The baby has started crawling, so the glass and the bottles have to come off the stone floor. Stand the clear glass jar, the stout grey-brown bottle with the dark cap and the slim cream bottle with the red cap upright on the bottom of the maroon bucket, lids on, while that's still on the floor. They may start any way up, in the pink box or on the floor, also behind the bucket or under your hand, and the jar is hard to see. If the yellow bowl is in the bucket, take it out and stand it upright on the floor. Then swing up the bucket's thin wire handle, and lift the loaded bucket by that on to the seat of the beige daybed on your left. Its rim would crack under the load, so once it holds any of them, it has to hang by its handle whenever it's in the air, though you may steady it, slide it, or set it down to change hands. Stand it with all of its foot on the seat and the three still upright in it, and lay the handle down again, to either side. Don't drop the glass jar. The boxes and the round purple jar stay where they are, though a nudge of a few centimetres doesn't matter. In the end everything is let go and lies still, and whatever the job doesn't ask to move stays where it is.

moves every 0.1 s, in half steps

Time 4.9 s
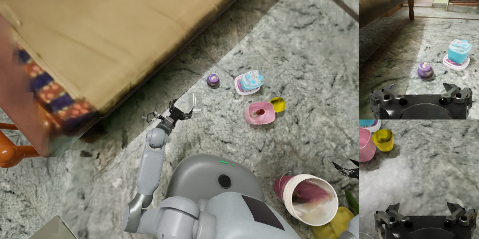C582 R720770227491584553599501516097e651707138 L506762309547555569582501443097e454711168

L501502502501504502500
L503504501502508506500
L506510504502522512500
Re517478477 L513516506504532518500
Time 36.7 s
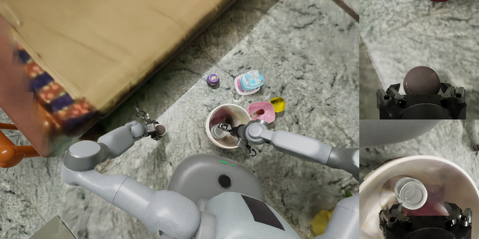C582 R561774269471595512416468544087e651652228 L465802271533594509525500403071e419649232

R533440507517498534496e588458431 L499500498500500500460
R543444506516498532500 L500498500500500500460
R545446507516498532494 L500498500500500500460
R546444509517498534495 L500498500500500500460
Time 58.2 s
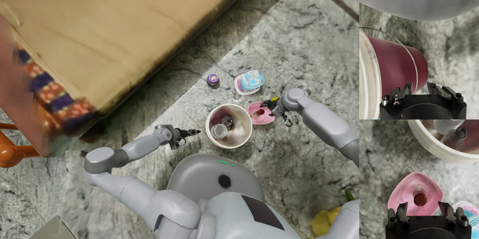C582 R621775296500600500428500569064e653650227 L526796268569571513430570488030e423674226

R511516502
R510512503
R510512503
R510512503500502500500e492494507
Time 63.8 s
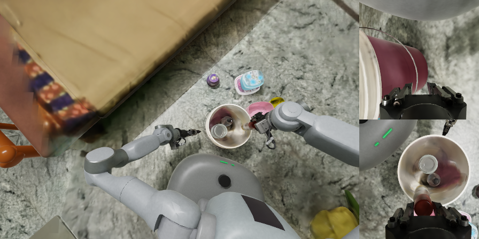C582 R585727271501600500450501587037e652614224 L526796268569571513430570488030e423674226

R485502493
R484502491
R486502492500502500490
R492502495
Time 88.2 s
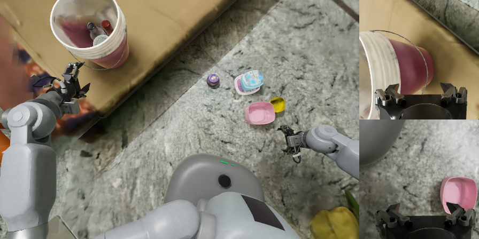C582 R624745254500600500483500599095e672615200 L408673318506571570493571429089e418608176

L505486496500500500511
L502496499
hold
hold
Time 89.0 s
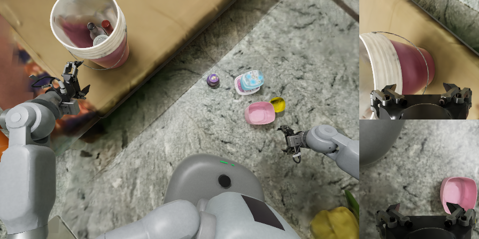C582 R624745254500600500483500599095e672615200 L408672317506571570493571430096e419607175

hold
hold
hold
hold
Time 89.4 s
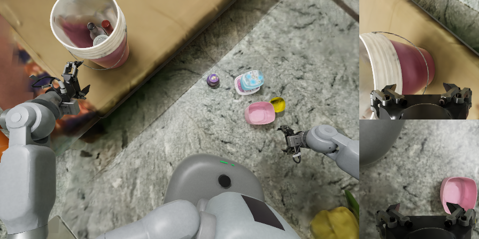C582 R624745254500600500483500599095e672615200 L408672317506571571493571430096e419607175

hold
hold
hold
hold
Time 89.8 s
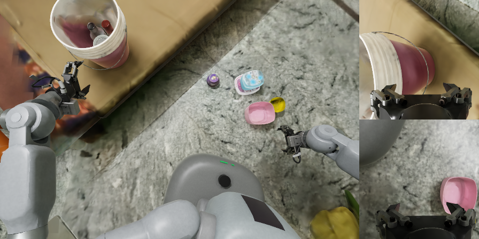C582 R624745254500600500483500599095e672615200 L408672317506571571493571430096e419607175

done
